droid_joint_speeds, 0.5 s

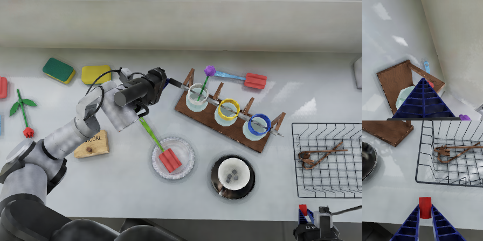R joints 18 -55 -6 -108 103 -41 50, 338 -372 67, 61 32 -72, 52 -86 6, 22. L joints -24 38 -14 -111 25 68 -31, 515 213 155, 71 -9 -70, 70 -1 71, 0. Camera 196 3 1002, 24 12 -96, 45 -89 0

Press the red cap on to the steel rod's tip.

[0.08, 0.38, 0.07, -0.13, -0.47, 0.48, -1.78, 1.00, 0.00, 0.00, 0.00, 0.00, 0.00, 0.00, 0.00, 1.00]
